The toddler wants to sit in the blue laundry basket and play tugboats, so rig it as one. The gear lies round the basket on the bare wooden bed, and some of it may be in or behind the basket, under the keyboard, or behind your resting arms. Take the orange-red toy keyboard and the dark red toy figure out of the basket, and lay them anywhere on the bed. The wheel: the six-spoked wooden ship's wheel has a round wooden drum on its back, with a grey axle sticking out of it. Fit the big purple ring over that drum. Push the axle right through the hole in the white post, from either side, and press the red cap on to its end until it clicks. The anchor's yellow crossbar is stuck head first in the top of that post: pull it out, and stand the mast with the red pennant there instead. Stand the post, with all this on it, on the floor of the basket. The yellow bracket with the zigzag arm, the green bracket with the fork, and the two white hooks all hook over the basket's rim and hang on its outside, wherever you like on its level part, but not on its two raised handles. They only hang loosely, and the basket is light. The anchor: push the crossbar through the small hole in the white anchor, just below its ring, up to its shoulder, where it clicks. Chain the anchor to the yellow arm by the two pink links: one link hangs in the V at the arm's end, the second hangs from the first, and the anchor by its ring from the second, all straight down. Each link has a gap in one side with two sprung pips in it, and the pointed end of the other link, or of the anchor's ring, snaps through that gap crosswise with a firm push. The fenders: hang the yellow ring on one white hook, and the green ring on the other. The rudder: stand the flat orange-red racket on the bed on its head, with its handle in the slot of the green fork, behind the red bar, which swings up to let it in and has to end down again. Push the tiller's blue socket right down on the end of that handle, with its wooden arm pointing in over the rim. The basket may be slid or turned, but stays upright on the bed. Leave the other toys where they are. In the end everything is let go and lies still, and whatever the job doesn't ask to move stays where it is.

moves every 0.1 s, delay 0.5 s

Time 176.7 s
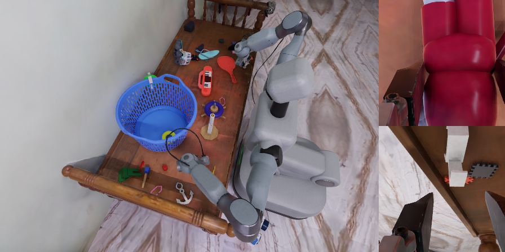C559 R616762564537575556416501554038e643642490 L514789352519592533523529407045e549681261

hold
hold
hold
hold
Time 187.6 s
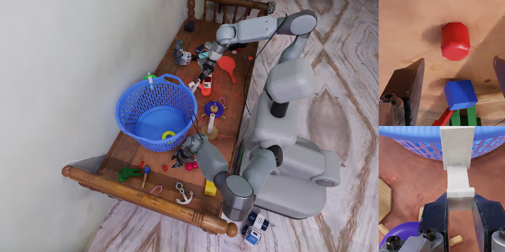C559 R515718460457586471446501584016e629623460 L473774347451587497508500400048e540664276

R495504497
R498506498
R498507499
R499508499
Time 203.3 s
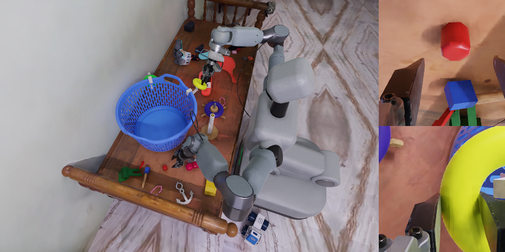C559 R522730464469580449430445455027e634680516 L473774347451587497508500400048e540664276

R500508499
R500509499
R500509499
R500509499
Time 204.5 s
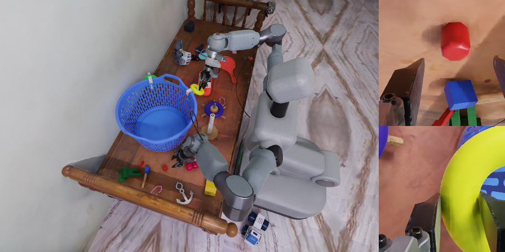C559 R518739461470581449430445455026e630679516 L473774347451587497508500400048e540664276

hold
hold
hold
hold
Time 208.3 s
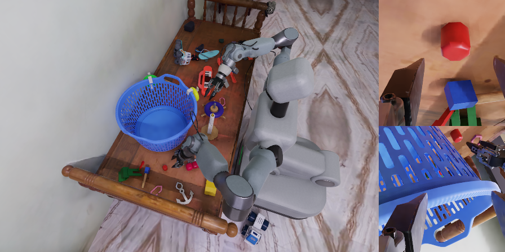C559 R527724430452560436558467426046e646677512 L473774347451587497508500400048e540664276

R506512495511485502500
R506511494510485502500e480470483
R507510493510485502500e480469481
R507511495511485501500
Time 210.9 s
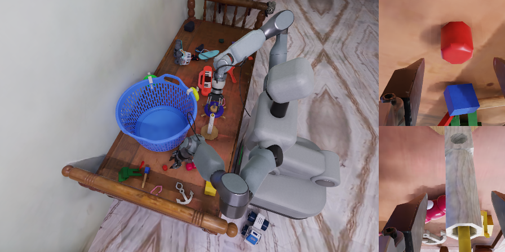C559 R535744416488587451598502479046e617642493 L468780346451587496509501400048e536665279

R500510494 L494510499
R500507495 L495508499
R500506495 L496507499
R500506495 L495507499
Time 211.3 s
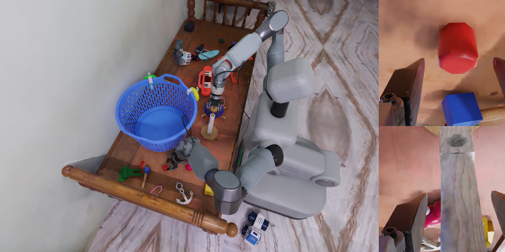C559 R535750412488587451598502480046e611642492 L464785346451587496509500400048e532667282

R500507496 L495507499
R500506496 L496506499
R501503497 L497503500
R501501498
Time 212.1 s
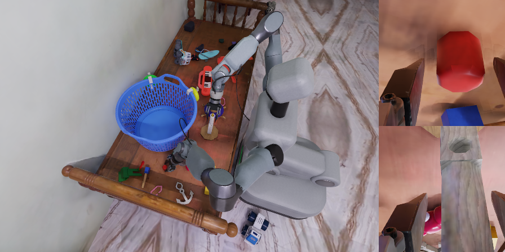C559 R534755409489587451598501480046e605643491 L461790345451587496509500400048e529669284

R500500500500500500474 L501501500500501499471
R500500500500500500474 L501501500500500500471
hold
hold
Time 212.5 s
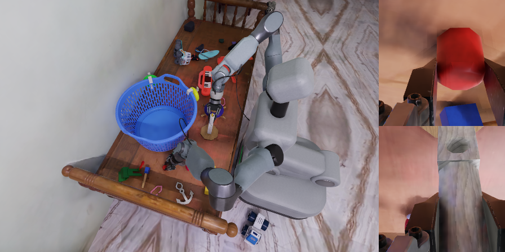C559 R534755409489587451598501480027e605643491 L460790345450586495511501401029e529669284

hold
hold
R500485500500501500490
R500470501499502499490
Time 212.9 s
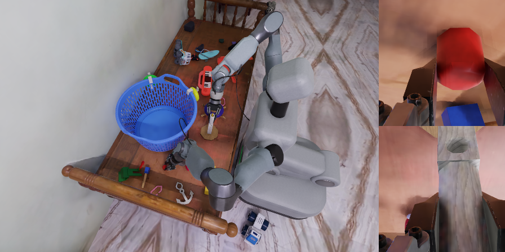C559 R534755409489587451598501480027e605642491 L461790346450587496510501400029e529669284

R497468501
R497472504496508501490
R501473506492515499490
R504476507490517499490
R504480507490516499490
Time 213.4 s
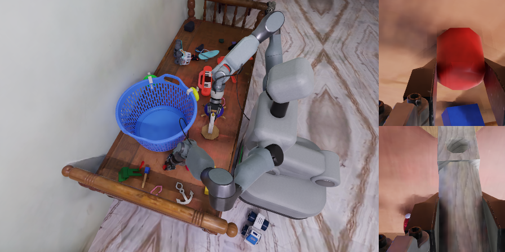C559 R535749409490587451598499478027e610642492 L461790346450587495510501400030e529669284

R505481507490516498490
R504481507491516498490
R504480507491516499490
R504480507490516499490e540509498
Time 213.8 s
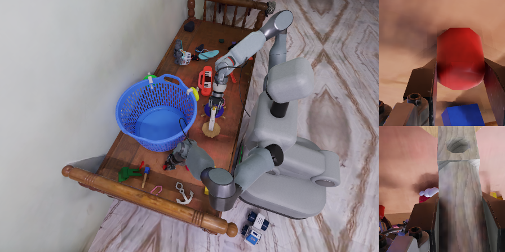C559 R535739411481582446592496462027e621644495 L461790346450587495510501400030e529669284

R503488504494509499490e525495490
R502490505496508500490
R502487505494510499490
R503487504494509499490e524498489
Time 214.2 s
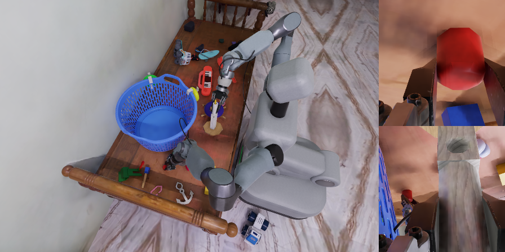C559 R537732414470575441580486442027e635650500 L461790346450587495510501400030e529669284

R502493502497505500490e515488484
R501494503498505500490
R501493502496506499490
R501492502496506500490e515494487
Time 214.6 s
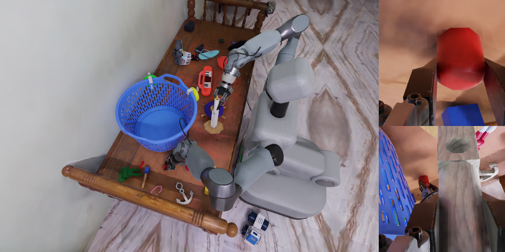C559 R538726416461569439569478431027e646651497 L461790346450587495510501400030e529669284

R502492502496506500490e515490483
R502492503497506499490
R501493502497504500490
R500496501
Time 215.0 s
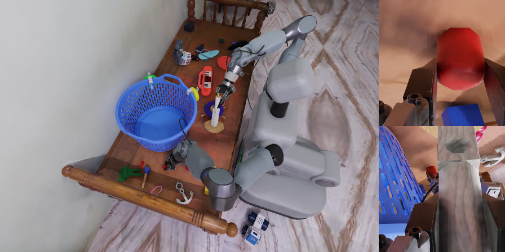C559 R538724417458567440564475427027e652650494 L461790346450587495510501400030e529669284

R500498500e502495494
R500498500e501494493
hold
R499498499
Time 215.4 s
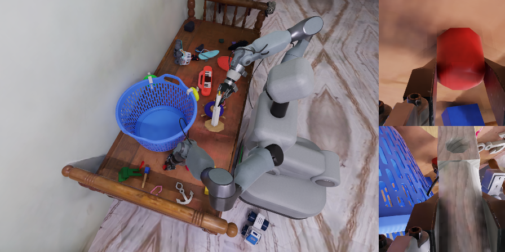C559 R539722418453565440558471424027e657648490 L461790346450587495510501400030e529669284

R499498499
R499498499
R499498499
R499498500
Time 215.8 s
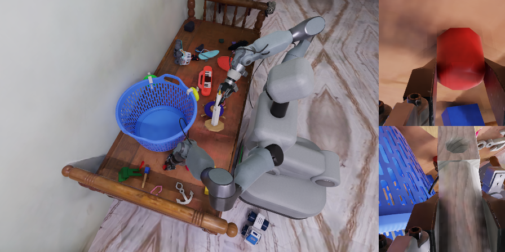C559 R539722418453565440558471424027e658647488 L461790346450587495510501400030e529669284

R500498500
R500498500
R500498499
R500498499
R499498499
R499498500
R499498500
R499498500
R499498500
R499498500
R499498500
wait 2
R502491503496507499490
R503483506492514498490
R505483508492516498490
R506484508492516498490e534496462
R506484508491516498490e533494455
R505484509491517498490
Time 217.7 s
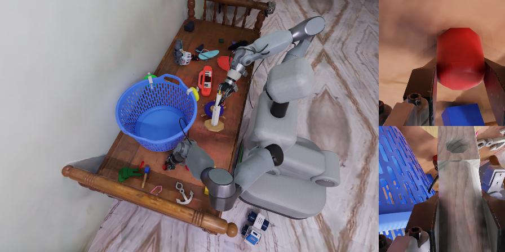C559 R539719419451563440554468422027e661647485 L461790346450587495510501400030e529669284

R505484509492517498490
R505484508492516498490
R505485508491516497490
R505486509491516497490
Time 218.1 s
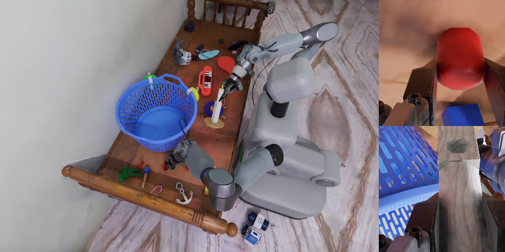C559 R541711422439556444534455417027e674647473 L461790346450587495510501400030e529669284

R505489511491516496490
R505491511491515495490
R504495512490514494490
R503498513490514493490e504504482
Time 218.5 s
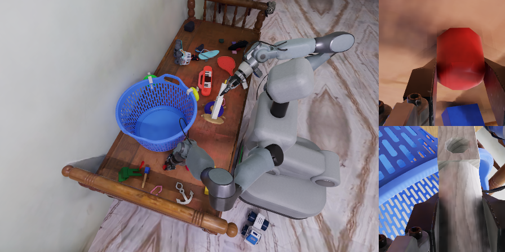C559 R542704425428551453512442419027e684647454 L461790346450587495510501400030e529669284

R502503514489513491490e501501497
R502505511488510491490
R501509513489508491490 L501486500
R501511514490507491490e494493517 L502471500
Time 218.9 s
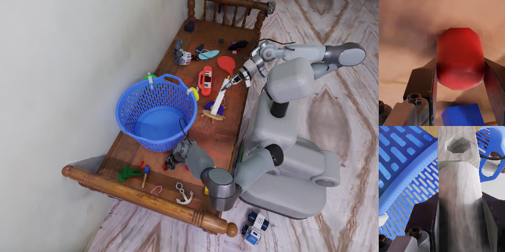C559 R544700430422551463487430430027e688647435 L461790346450587495510501400030e529669284

R501509510491505492490e497497523 L498465503501501501490
R500509508492504493490 L506467508499504498490
R500512509492504493490 L516469510498507496490
R500514510491504492490e493496529 L518466514498509496490
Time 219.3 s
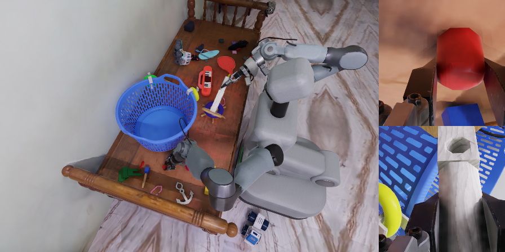C559 R545702435424555466470423444027e687646432 L462790345451587495510499401030e530668283

R500508506494502495490e501505534 L511478509499505498490
R499507505494501495490 L511479510498505498490
R500512508492502493490 L521479511497508495490
R500515510491503491490e491502535 L523473516497510495490
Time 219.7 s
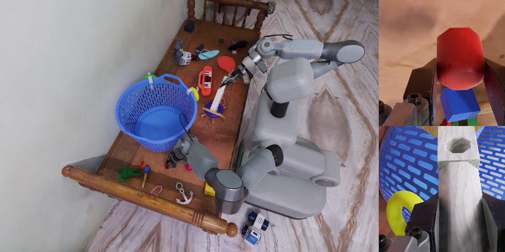C559 R545707439428559465457421456027e684643439 L466778346455589495505497400030e535664281

R500509505494502495490e502512536 L513482510498506497490
R499507504494501496490 L512483513499506498490
R500511507492502494490 L520482516499508496490
R500514509491503492490e492508533 L522477521499509497490
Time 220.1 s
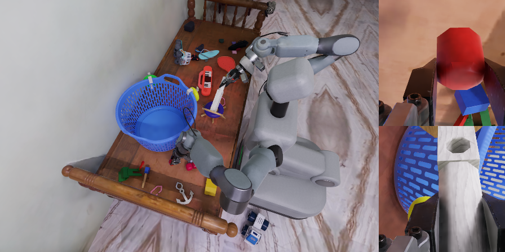C559 R545712442432562461448422465027e681643449 L474770350462592495495493400030e538660281

R500509506494502494490e501517535 L514483515499506499490
R499507505494502495490 L514485517500506499490
R499510507493502494490 L520484521500507497490
R500515509491503492490e492514532 L521481525500508498490
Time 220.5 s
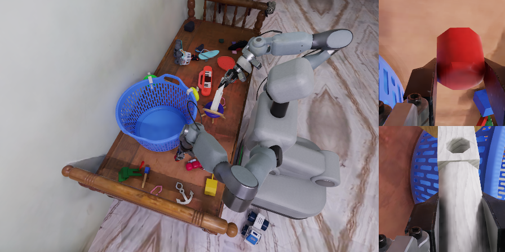C559 R545717445437564457440424475027e678644460 L483765355468595496484490402030e541655283

R500510505494502495490e500523533 L513486518500506499490
R499507504494501496490 L513487519501506499490
R500510507492502494490 L518486524501506499490
R500514510491503492490e491516526 L521484528501507499490
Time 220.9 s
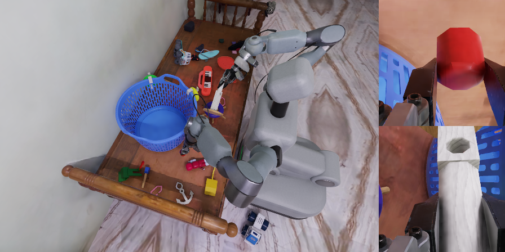C559 R545721449441566453432428484027e676647471 L492759362473596497474490404030e542651285

R500510506494502494490e497521525 L514488519501505500490e499496506
R499507505494502496490 L512489520502505500490e498498505
R500510507492502494490 L518489526502506499490
R500515509491503492490e489513521 L521487530502507499490
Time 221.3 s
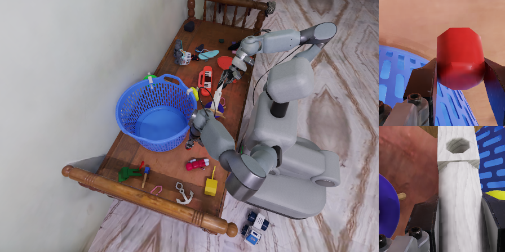C559 R545726452446566449425434494027e673652481 L499755370476597499466491406030e543648289

R499509506494502495490e495516518 L514490521502505499490
R499508506494501495490 L512490521502505500490
R500510507492502493490 L516488527503505500490
R500514510492503492490 L520486531503506499490e496495514
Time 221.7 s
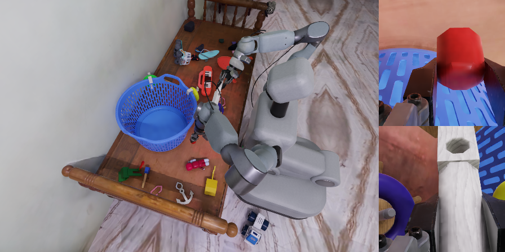C559 R545731455450566444419441503027e670657489 L506751378478597502458493409030e543645294

R500509506495502495490e494511512 L512489522502504500490e495499509
R500510506494502495490e495514513 L512490522502505500490
R499511507492502494490 L517489527502506499490
R499514510491503492490 L520487532503506499490
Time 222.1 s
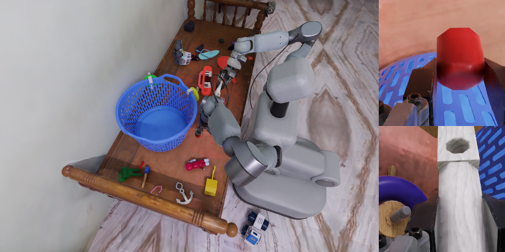C559 R545736458455565439414450511027e666661495 L514749387480598506451496413030e542642299

R499509506494502495490 L513491522503504500490
R499508506494502495490 L513491522502504500490e495500510
R500511507492502493490 L518489527502506499490e494500515
R500514509492503493490 L521487532503507499490
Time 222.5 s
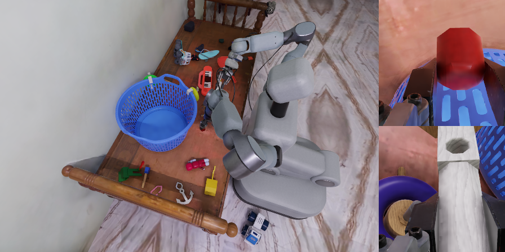C559 R545741461458563434410460519027e662665500 L521745397483598509445498416030e541640304

R499508506495502496490 L513490522503504499490
R500509506494502495490 L513491522503505499490
R500511507492502493490 L517490528503507500490
R499514509491502492490 L520489533503508500490
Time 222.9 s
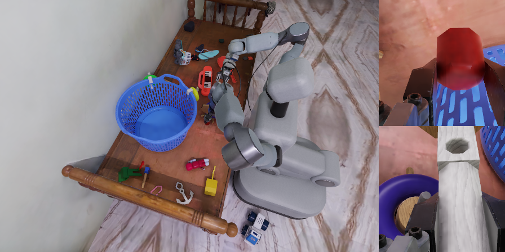C559 R545746464462560429408472526027e658669505 L528742406485598512439501421030e540639310

R498508506494502496490 L513491523503506500490e490506512
R499508507494502496490 L512492524504507500490e486509510
R500511508492502493490 L516492531505509500490
R499514509491503492490 L518490535505511501490
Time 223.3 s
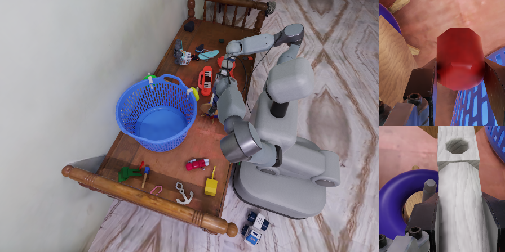C559 R545751467465556425407483532027e655675508 L534739415487598516433504426030e539638316

R498507506495502496490e495512505 L511492522503507501490
R499501502 L509494524504509502490e485512511
R500497499 L510495533506515503490e479518515
R500497499 L511497525505511501490
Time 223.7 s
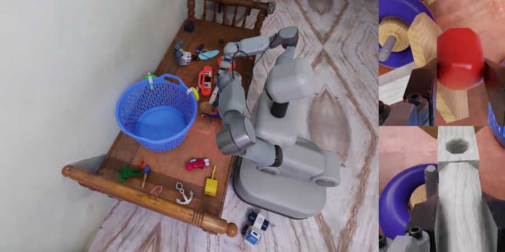C559 R545756470467552421407496536027e652682512 L541737426489597522425507434030e536639322

R500498499 L505498521506511502490
L501499524507515505490
L503501515504509502490
R501499499 L502501513504508502490e487515503
